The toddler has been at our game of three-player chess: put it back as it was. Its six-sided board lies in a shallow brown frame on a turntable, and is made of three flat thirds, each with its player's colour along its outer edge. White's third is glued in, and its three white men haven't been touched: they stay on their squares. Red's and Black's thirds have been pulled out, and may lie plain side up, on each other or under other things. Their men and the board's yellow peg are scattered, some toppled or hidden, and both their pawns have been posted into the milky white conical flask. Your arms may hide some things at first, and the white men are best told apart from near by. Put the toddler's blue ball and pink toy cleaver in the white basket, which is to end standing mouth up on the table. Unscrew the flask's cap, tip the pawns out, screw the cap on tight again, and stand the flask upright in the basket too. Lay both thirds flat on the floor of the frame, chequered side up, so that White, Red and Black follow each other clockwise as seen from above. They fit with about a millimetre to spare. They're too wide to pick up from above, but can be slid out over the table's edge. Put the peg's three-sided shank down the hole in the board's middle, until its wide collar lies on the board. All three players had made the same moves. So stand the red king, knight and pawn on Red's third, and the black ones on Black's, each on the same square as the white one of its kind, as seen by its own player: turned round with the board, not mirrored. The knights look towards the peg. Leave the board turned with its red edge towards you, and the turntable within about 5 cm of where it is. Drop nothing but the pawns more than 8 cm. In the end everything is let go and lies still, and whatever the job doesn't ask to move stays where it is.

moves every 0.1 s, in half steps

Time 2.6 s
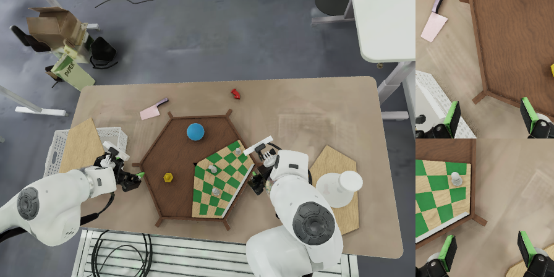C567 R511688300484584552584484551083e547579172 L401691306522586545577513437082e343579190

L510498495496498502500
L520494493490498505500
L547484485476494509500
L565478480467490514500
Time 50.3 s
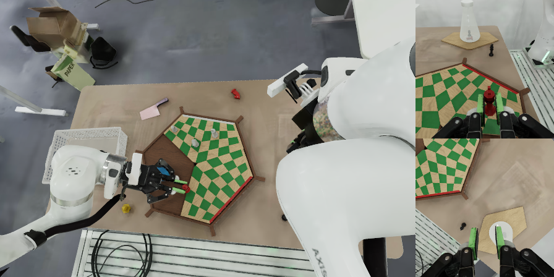C567 R527632298483596520576500565024e549579166 L451676282590540481483492402014e352581206

L597546471512484471490
L561544485509488481490
L530536494506492492490
L504508502
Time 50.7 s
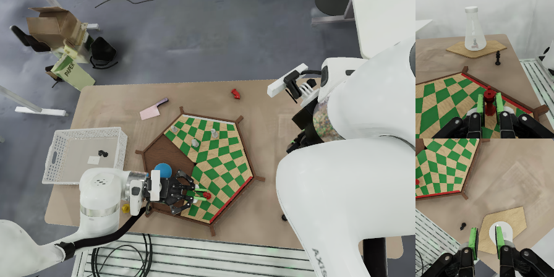C567 R527632298483596520576500565024e549579166 L465686278595529490490499401014e357583213

hold
L502494498
L502494498
L502494498
L500496500
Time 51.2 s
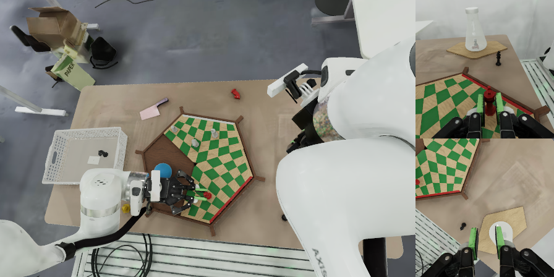C567 R527632298483596520576500565024e549579166 L465685278595528491490500400014e357583213

hold
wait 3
L498514500
L496530502
L496536502
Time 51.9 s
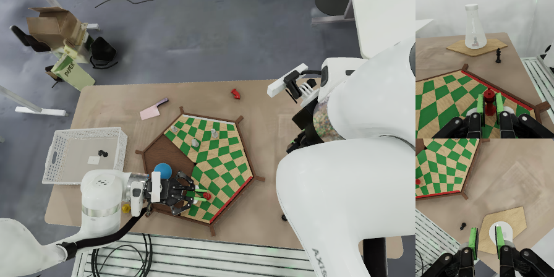C567 R527632298483596520576500565024e549579166 L464689278595529491491500400014e358584214

L500530504
L502514504500502500514
L502506502500502500514
L502502502500500500514
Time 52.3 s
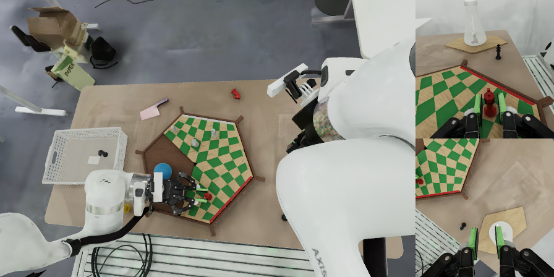C567 R527632298483596520576500565024e549579166 L464692278595529491490500400025e359585217

L500502502500500500507
hold
hold
R504490498494496500500 L492494502
R508482498490494503500 L486488503
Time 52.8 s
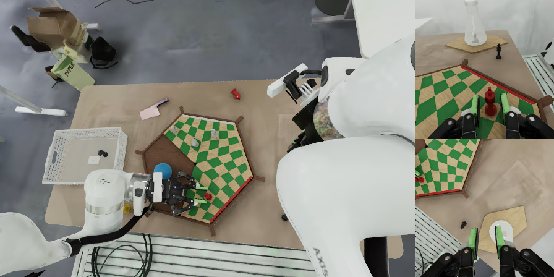C567 R528631298483597518575501566024e549579169 L464691279595529491490500400028e358584216

R528486492473480512500 L470470502
R541500486459466520500 L458460500
R553514487456460534540 L462464500
R551520489462462542540 L474478497
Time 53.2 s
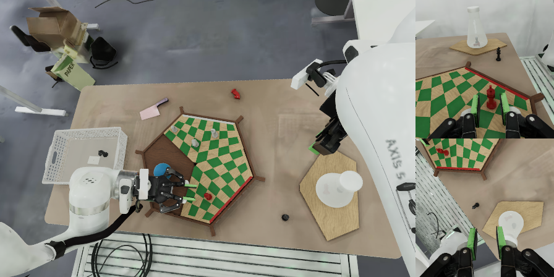C567 R537632294465593486555532577031e551580186 L457685279595529491490500400028e355582211

R551528481471464552540 L492494496
R551530483475468557540 L496498498
R547534487486474565531
R547538489492478569523
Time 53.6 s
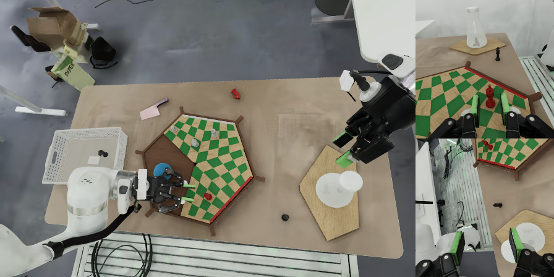C567 R546638290440571463521558578062e555584204 L456685279595529491490500400028e354582210

R547540489502486568514
R543540488508490568505
R541544488516496569500
R541548488518500569500
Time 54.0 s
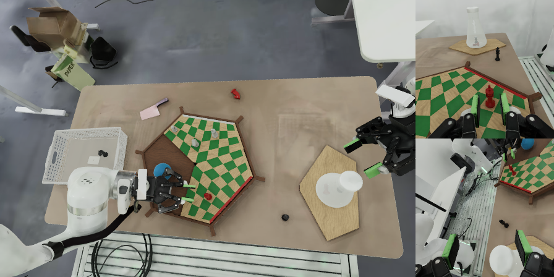C567 R556649287413531461481553583077e565593218 L456685279595529491490500400028e354582210

R542554490522508567500
R538554492526512565500
R538560490531518560500
R540566490533520558500
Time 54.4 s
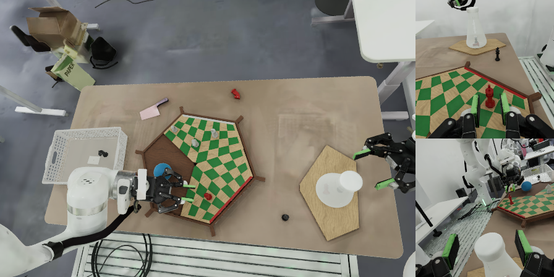C567 R564659285404498471471527592077e575602225 L456684279595529491490500400028e354582210

R536582492531522550500
R530592494529522547500
R516574499518514527500
R508546500509506512500
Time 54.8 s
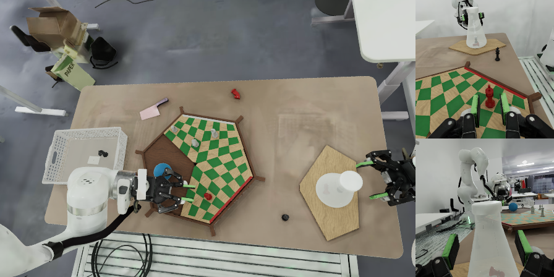C567 R570678283406471482481502598077e587617232 L456684279595529491490500400028e354582210

R500510506
hold
hold
R500504500
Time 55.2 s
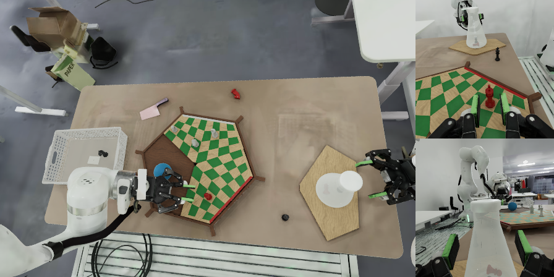C567 R570678283406472482481500598077e587618232 L456684279595529491490500400028e354582210

hold
hold
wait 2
R486496497
R472492496
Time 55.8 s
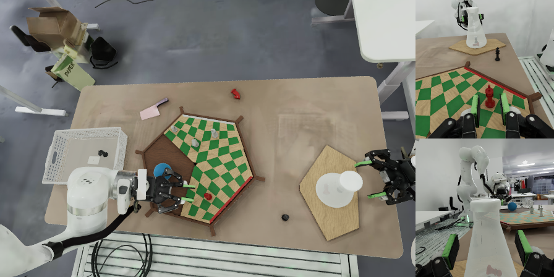C567 R570678283406472482481500598077e587618232 L456684279595529491490500400028e354582210

R449486491
R437482489
R447486491
R466490494
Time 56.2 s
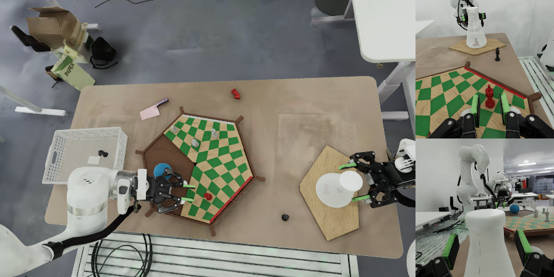C567 R559675281406472481481500598077e582611230 L456684279595529491490500400028e354582210

R488496499498502500460e505488486
R496498498498502500460e509492487
R500498500500500498460
R500498498500500500460
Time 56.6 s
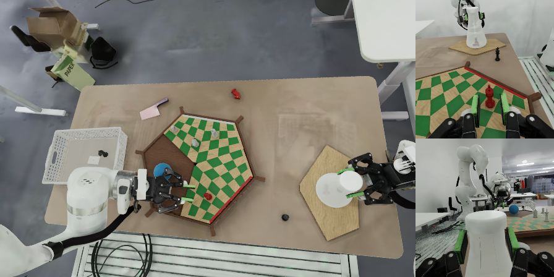C567 R557675281406472482482500598051e583609228 L456684279595529491490500400028e354582210

R496498500500500500460
R498500500500500500460
R502500502500500500460
R502500500500500500460
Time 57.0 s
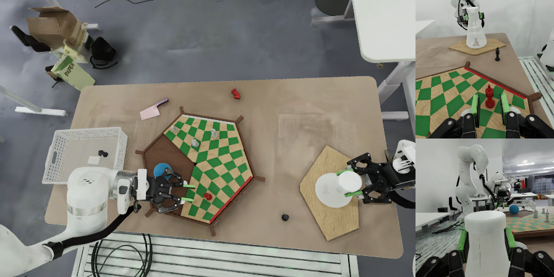C567 R557675281406472482482500598048e582609228 L456684279595529491490500400028e354582210

R500500500
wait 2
R500482500 L508486508498498502500
R500466500 L517472513496496504500
R481446511500502492490 L536440530491494513500
R461438520499502482490 L550420539487492521500
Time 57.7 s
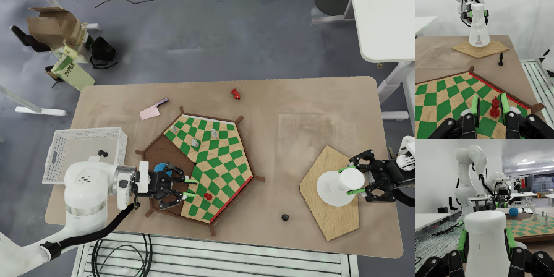C567 R555667282405475483482501598048e579604224 L460676283594533492494494400028e354581207

R424438534500502470490 L559400551485490523540
R404440543500504464490 L559402549485490523540
R397442550498506460490 L557408551485490523540
R400442548498506462490 L559404553485488523532
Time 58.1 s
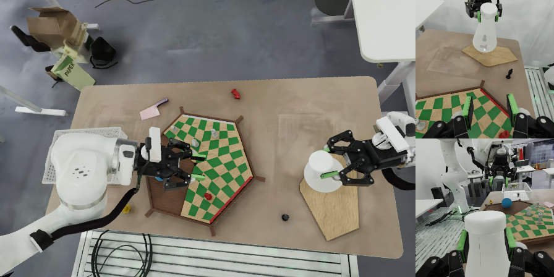C567 R537655291401501484485506599048e565590212 L472655293588547495503483401052e355581205

R405442549498506462490 L563404553483488523524
R403444549498506462490 L561406553483490523515
R403444549498506460490 L559406555485490523507
R405442549498504460490 L559404553485490523500
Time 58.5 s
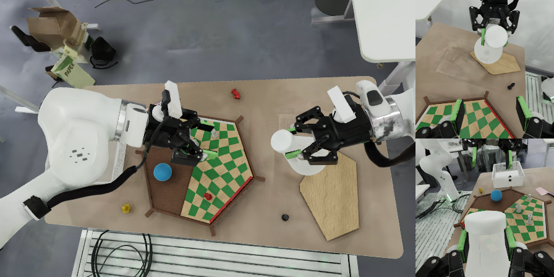C567 R516643301405529488490511599048e555583201 L483634303580560496515474405072e360584213

R410446547498504462490 L555414545485492519500
R414450547498504464490 L548426539487494517500
R442464533501504474490 L534454530491496511500
R463476522501502484490 L525470517496496508500
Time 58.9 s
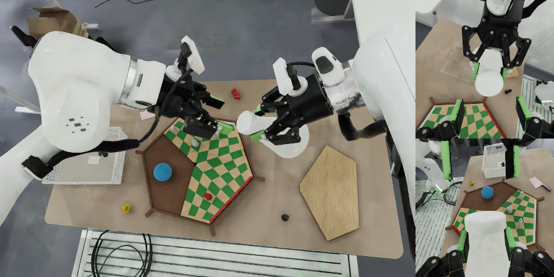C567 R500633309413549490495512599048e550582198 L491621310573568494522468408072e366589223

R492494508500502494490 L510490505
R498498504 L504498502
hold
L504500500
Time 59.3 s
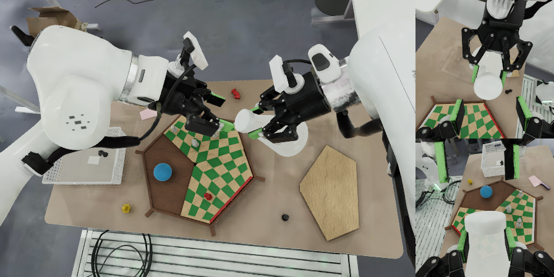C567 R500633310414550490496513599048e550582198 L491620311572569495523469408072e367589224

L506500500
L504500500
hold
hold
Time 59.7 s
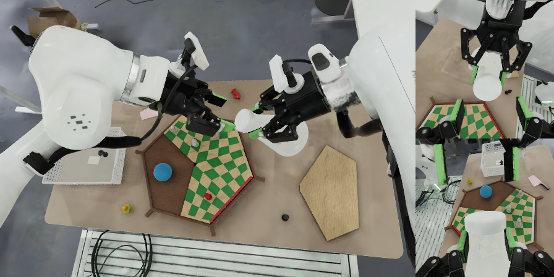C567 R500633310414550490496513599048e550582198 L492620311573569495523469408072e367590224

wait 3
L510512499
L520522499
L532536498498502500500
L536538498
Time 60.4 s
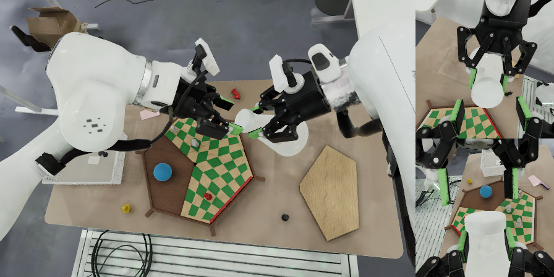C567 R500633310414550490496513599048e550582198 L495625310573568494522468408072e369591226

L528526500
L518516501
L506504500502498500460
L502502502500498500460
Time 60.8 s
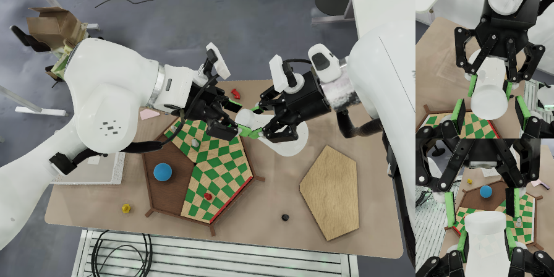C567 R500633310414550490496513599048e550582198 L500629310573568494522468408065e371593227

L502502498500500500460
L500502498500500500460
L500502498500500500460
L500502498500500500460
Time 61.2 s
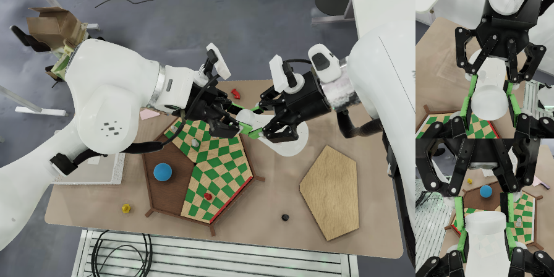C567 R500633310414551490496513599048e550582198 L500629310573568494522468408052e371593227

L500500498500500500460
hold
L500500498494494500490
L500500498486488503490
L500500498472474504490
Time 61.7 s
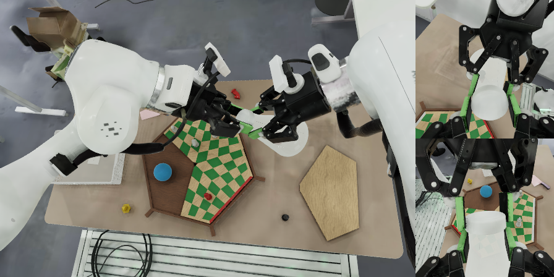C567 R500633309414551490496513599048e550582198 L500629310573568494527464411052e371592227

L500500498460464504490
L500500498452456505490
L500500498448452505490
L500500498448452505490
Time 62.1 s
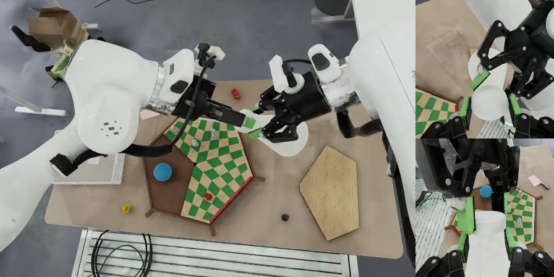C567 R500633310414550490496513599048e550582198 L500629311573568494555436446052e371592227

L500500496448452505490
L500500496448452505490
L500500496448452505490
L500498496448454505490
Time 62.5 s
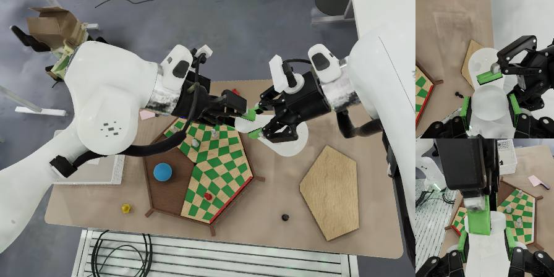C567 R500633310414550490496513599048e550582198 L500629311573568494567427490052e372592226

L500498496448452505490
L498496496448452505490
L498496496448452505490
L498496496448454505490
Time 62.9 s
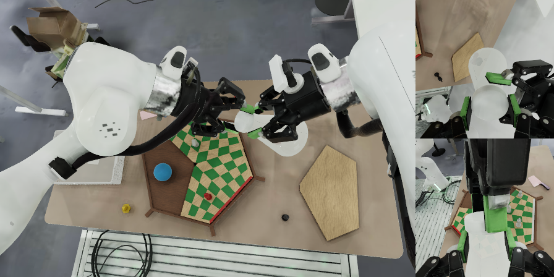C567 R500633310414550490496513599048e550582198 L499629311573568494562438548052e372592225

L498494496450456505490
L494492496464468504490
L492490496476478503490
L488486497488488501490
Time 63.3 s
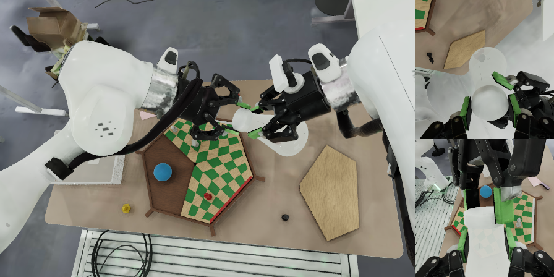C567 R500633310414550490496512599048e550582198 L498628311573568494550453573052e371591225

L486484497
L492488496
L496498500
L498502504
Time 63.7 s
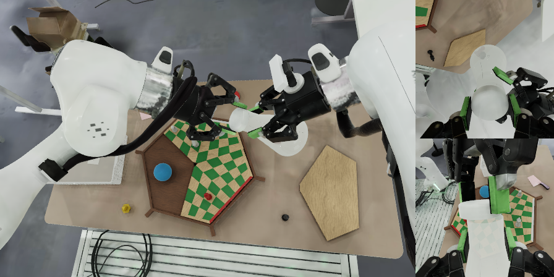C567 R500633310414550490496513599048e550582198 L496626310573568494549454574052e370590223

hold
hold
hold
hold
hold
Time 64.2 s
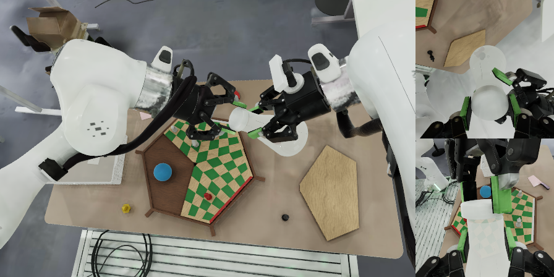C567 R500633310414550490496513599048e550582198 L496626310573568494549454574052e370590223

hold
hold
R512512499 L492492500
R524524499 L482484501
R538544508505510490490 L476478501
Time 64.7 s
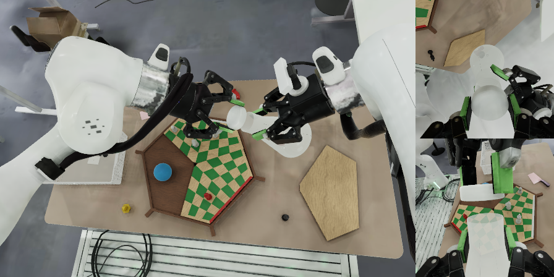C567 R503636310415552491497512599048e550582197 L495624311573568494549454574052e369590223

R541554518511520481490 L474478499
R542566528520534465490 L486490499
R544574532524542457490 L494498498
R544578538527546450490
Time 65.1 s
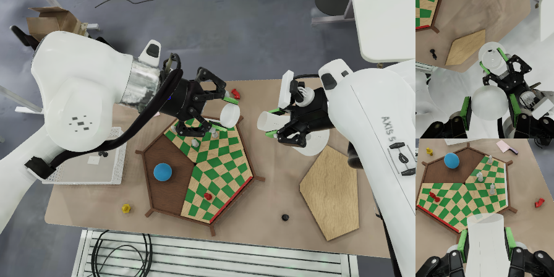C567 R513648316428568515519499598048e548580188 L492621311573568494549454574052e368589222

R542576536529544450490
R546574536529542450490
R546572534529540450490
R544566532525536453490
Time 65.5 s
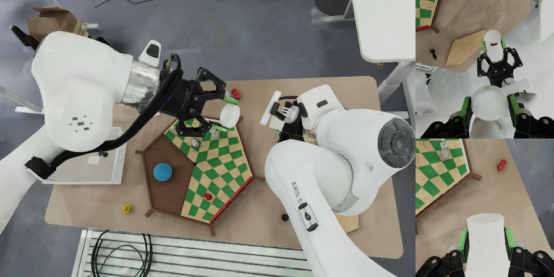C567 R523664324470581551543464583048e543579179 L492621311573568494549454574052e368589222

R540560530524532455490
R531544524516522465490
R525534521515516473490
R519522517511512481490
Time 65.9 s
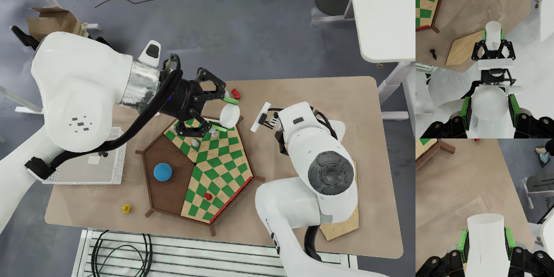C567 R529672327496579562543446572048e540579184 L492621311573568494549454574052e368589222

R515520513509510483490
R511518511507508486490
R511514513507506488490
R509514512505506488490
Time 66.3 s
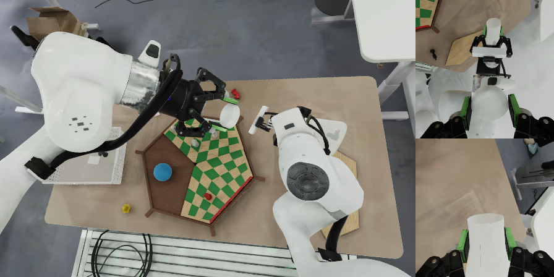C567 R532677330509575566540437566048e536581188 L492621311573568494549454574052e368589222

R511514511505506488490
R511516513507506484490e485508523
R515520515509506481490e473510527
R525530523511508473490
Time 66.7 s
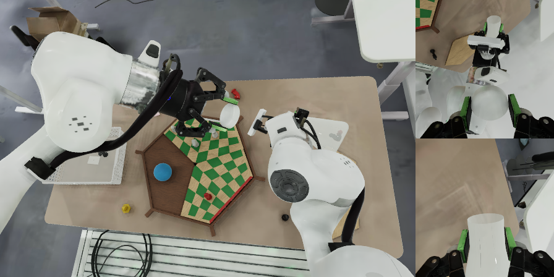C567 R536681332521570568534429562048e529584193 L492621311573568494549454574052e368589222

R530540528510510467490
R528558531508508462490
R530562536506504460490
R534558538496496464490
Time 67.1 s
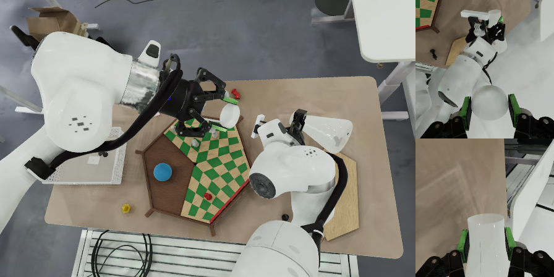C567 R544694337543558569515420558048e502599202 L492621311573568494549454574052e368589222

R530550534490490466490
R513524525484482471490e488528533
R503514516480476469490
R490508509478474471490
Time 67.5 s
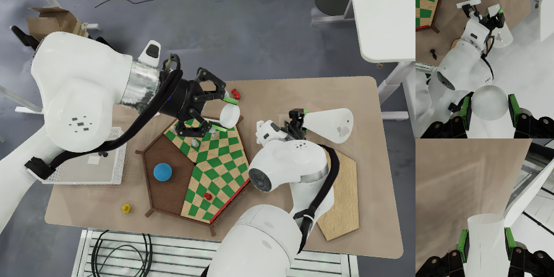C567 R547700341547556568487428568048e497607209 L492621311573568494549454574052e368589222

R499502510480476471490
R498502508483478475490
R496500508487482479490
R496498506489484483490
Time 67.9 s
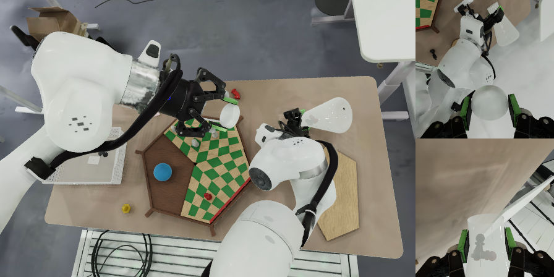C567 R547701342547556568465441573048e498606210 L492621311573568494549454574052e368589222

R496496506489486485490
R498496506489486487490
R498496504489488487490
R498496504491488486490
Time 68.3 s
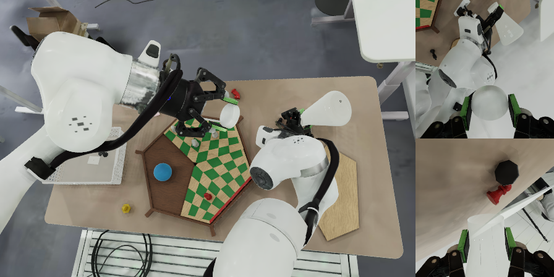C567 R548701343547556568452452573048e500605211 L492621311573568494549454574052e368589222

R496498504491488486490e500502502
R498496506489486485490
R500496506489486485490
R500494506489486487490
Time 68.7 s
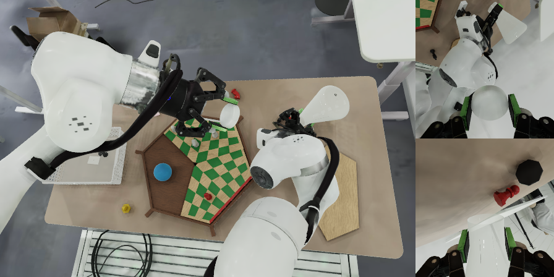C567 R548701343547556568440464571048e500605211 L492621311573568494549454574052e368589222

R500496504489486485490
R498494504489486485490
R500494504489486485490
R500490502489484485490
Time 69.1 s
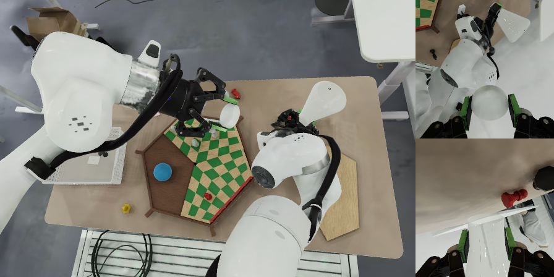C567 R548701344547556568430477568048e501605212 L492621311573568494549454574052e368589222

R502490502489484483490
R502486502487484483490
R502486502487484483490
R504484502489486485490e512488495
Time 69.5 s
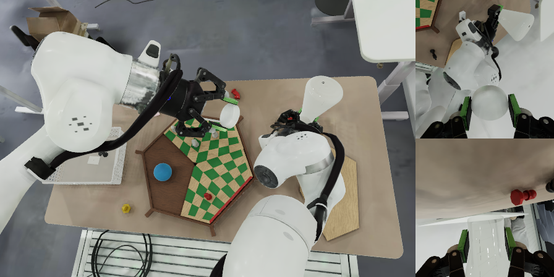C567 R550699344547556568421493561048e503603212 L492621311573568494549454574052e368589222

R504488500489488487490
R496492500496494492490
R496494500
R496498500
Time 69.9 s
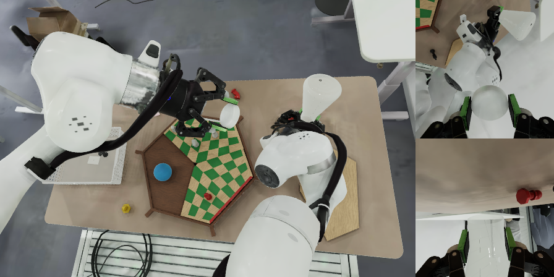C567 R550698344547556568418501557048e504602211 L492621311573568494549454574052e368589222

R496498500
R498496500
R498496500
hold
